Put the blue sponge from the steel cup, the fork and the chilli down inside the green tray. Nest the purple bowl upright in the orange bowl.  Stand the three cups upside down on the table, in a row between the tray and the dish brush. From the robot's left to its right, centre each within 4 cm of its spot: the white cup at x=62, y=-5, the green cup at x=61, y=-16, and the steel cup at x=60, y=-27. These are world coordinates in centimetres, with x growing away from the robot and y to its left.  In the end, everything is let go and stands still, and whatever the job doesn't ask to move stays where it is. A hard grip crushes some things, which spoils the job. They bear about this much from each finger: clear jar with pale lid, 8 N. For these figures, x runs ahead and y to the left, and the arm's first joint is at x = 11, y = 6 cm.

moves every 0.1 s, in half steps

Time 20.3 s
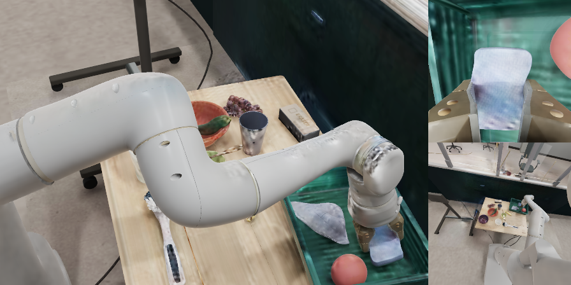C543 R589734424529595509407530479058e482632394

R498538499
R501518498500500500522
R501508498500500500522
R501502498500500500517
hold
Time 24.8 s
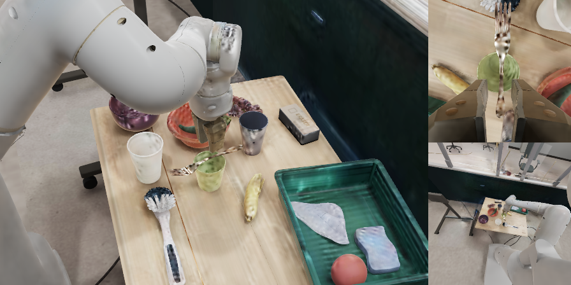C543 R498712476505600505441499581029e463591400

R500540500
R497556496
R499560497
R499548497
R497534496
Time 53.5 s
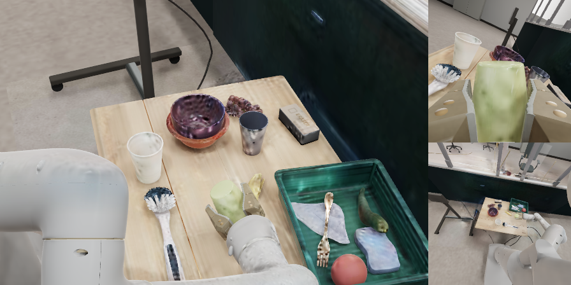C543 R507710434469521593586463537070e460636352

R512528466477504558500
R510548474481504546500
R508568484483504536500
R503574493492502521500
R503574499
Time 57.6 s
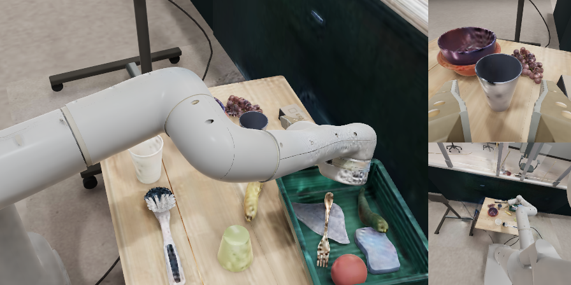C543 R530719499444545570577498563100e490646424

hold
hold
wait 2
R487516514
R477532527
R467542538
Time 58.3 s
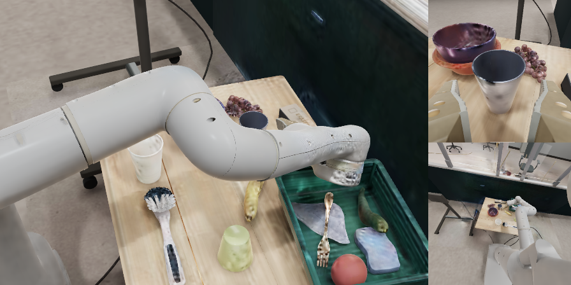C543 R527724502444545570577498563100e490646426

R465544541
R471534533e499498535
R478524523e498496532
R490516511496498498463
R496506505498498499463
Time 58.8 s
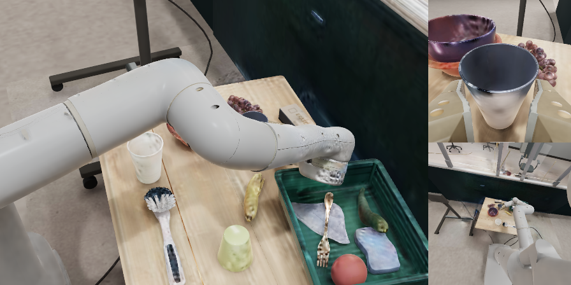C543 R522731508444545569577498564087e490646432

R500500500500500500477
R500500500500500500495
R500500500500500500495
R501500498500500500495
R501500498500500500505
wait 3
R500476500
R500452500
R503408495504500495500
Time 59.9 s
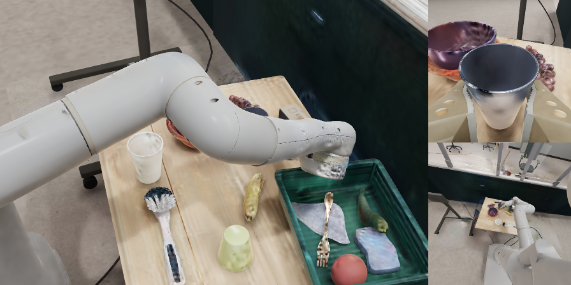C543 R522725508444546569577499564069e489640430

R501382489507498494500
R502372468520494481500
R500380447530492468500e476408429
R503406428538492461500
R502430421544492452500
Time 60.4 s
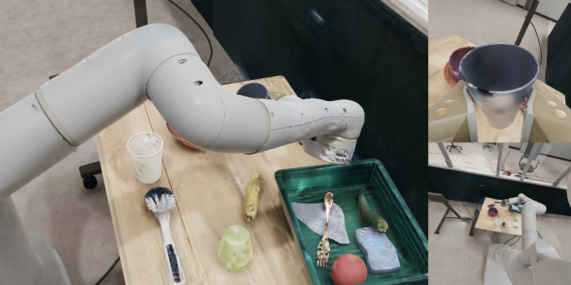C543 R522699496449542576566463565069e484621415

R499456413543492450500
R500466410542492449500
R501478408542494449500
R499486407540496448500
R498492406538496447500
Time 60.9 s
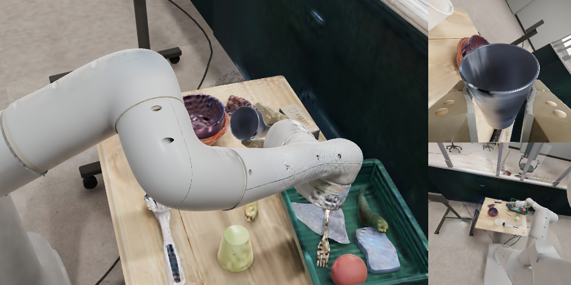C543 R521693474462533586529416545069e477619389

R499492407537496444500
R498496406535498444500
R497498408535500444500
R497498408532500442500
R497498408530500441500
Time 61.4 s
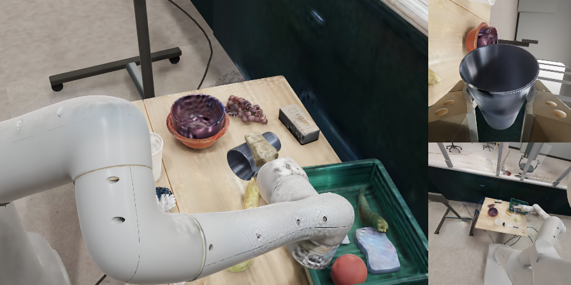C543 R521692454472523593481404518069e468623368

R499494407530502441500
R499498409528502440500
R499500409524504439500
R498502411524506439500e442542426
R498506411523506438500e442548431
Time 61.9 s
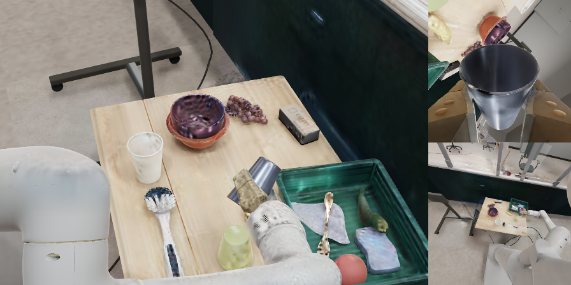C543 R520692429484512598425434496069e454633347

R498512411521506437500
R498524415519508436500
R499536418516508437500
R496564432514508442500
R498586448511508448500
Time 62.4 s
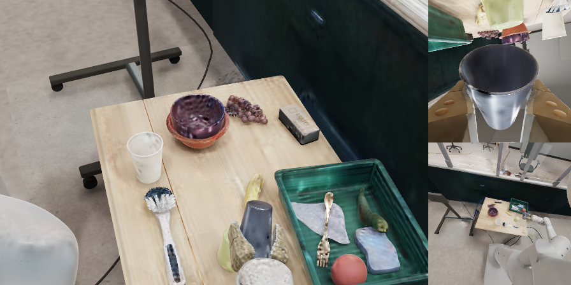C543 R519702409494504600401489495069e443648336

R497600474509506467500
R499600493505504480500
R498592499502502492500
R499580497
R501562485
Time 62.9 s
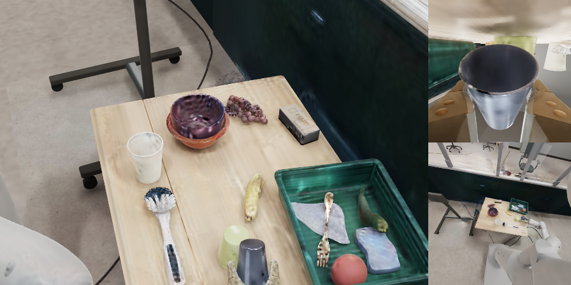C543 R519725405498502600400502498069e444666336

R499548478
R502534481
R499536488
R496524498499498502526
R496514503500498500526
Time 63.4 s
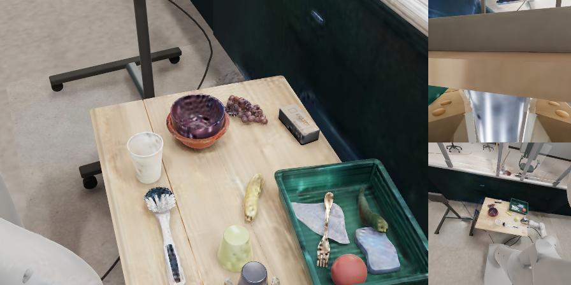C543 R519732401497502600400502497086e445672338

R501504503500500500515
hold
hold
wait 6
R499474497
R501450494
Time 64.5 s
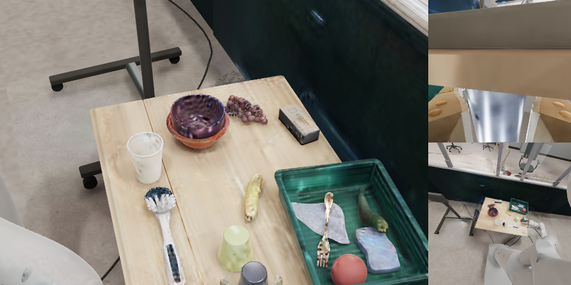C543 R518729401497502600400501497094e445669338

R503408484
R501382483
R493366492499494497500
R481364507497486496500
R463378542495476496500
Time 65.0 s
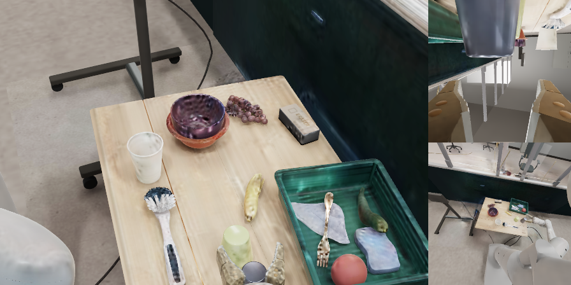C543 R515701402489503599401501489094e441650335

R450396569495470496500
R439432593495466497500
R433460606493464497500
R430482613493462497506
R431490615495462497506
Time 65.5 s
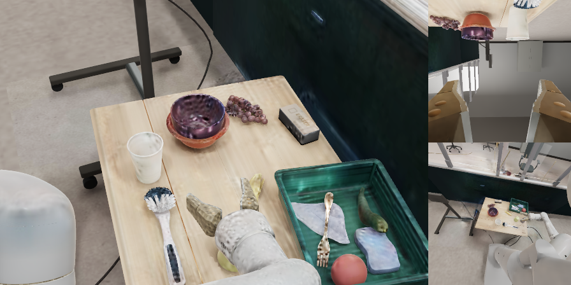C543 R500689424463508592407501463096e445636340

R430494617495462496505
R430496617494462495500
R430496617494460495500e559470572
R430496617495460496500
R431508615496462494500
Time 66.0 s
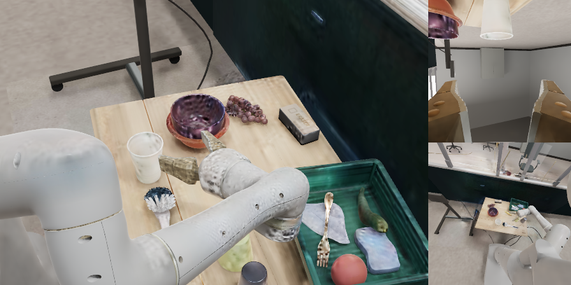C543 R481689453434515574425501433101e459630356

R431520614496462494500
R436548605496462494505
R442570596498464495505
R459592565498474499500
R477604535498484499500
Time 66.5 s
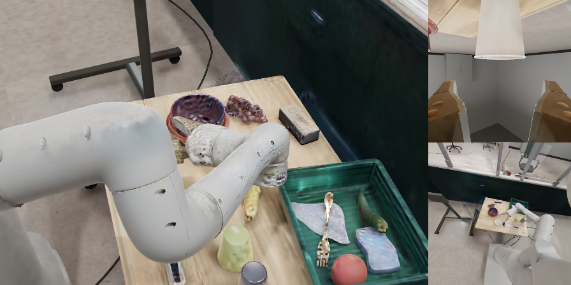C543 R466706477416520550449502414105e476636379

R490586511498494499500
R496558505e517526526
R502528501e510508516
R500508500
hold
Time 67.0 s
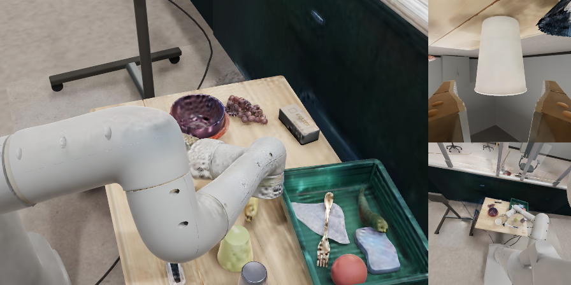C543 R465716478415521548451502413105e479642384

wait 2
R485516508
R470532517
R457544522
R452546526
R461536522502498501495
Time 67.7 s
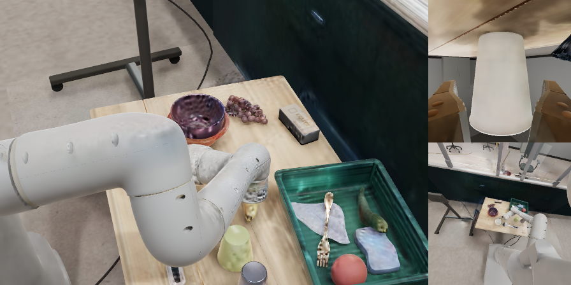C543 R458724482415521549450502413105e480646385

R471524515502498501495
R486512507500498500495
R495504502500498500495
R499500502500500500495
R500500500500500500495
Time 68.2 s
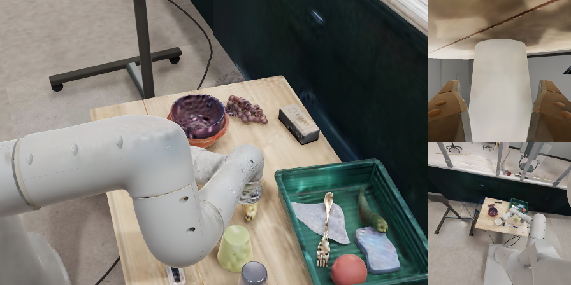C543 R454727484415521548451502413096e480649387

R500500500500500500495
R500500500500500500495
R500500500500500500495
R500500500500500500495
R500500500500500500495
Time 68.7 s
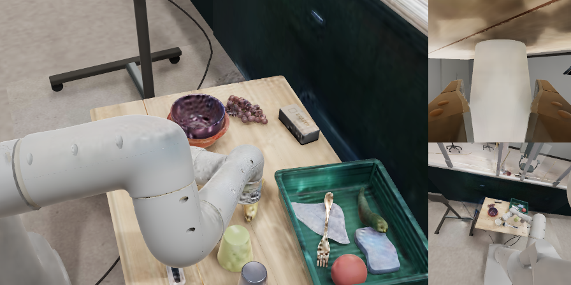C543 R454727484415521548451502413087e480649387

R500500500500500500495
R500500500500500500495
R500500500500500500495
hold
hold
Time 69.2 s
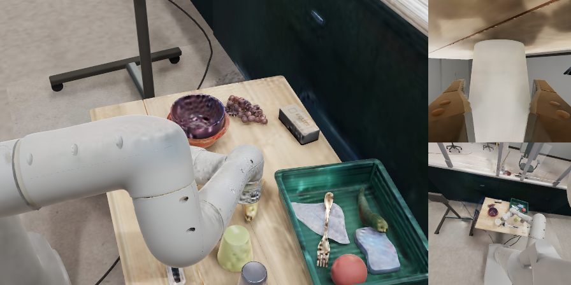C543 R454727484415521548451502413082e480648386

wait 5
R500480500
R500462500
R507430499499502502500
R511410494496504503500
R521420492482516509500
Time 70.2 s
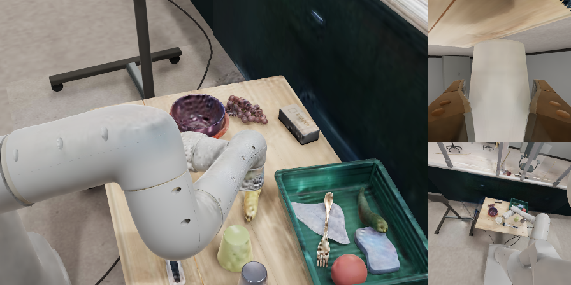C543 R456713484416520550448496415082e478640383

R527438489470526517500
R522464486475522515500
R516480490482518511500
R506492496490510507500
R502496496
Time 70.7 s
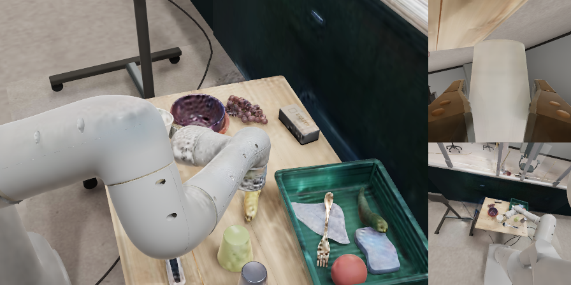C543 R460706482422520559437477425082e474632378

hold
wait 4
R506494496492508507500
R513490495482516514500
R522486490472528522500
R526482488463536531500
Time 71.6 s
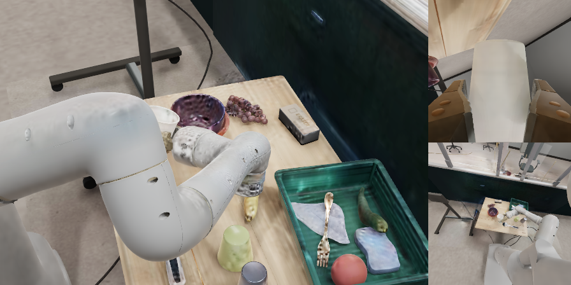C543 R463703482429520568432456442082e472628375

R531484481463540538500
R533486480463540540500
R533490480465540541500
R535492481466542544500
R536494479467542546500
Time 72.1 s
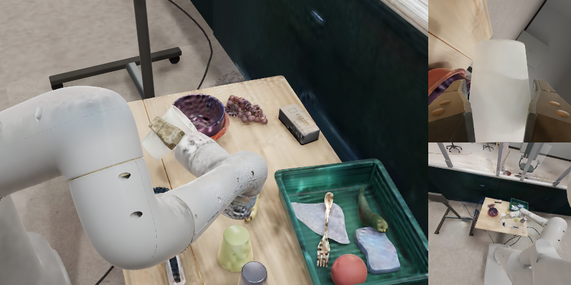C543 R473701478451521585445417489082e465620368

R536496479472542546500
R535498481475540548500
R534500479476540551500
R533500480478540552500
R533500480482542553500
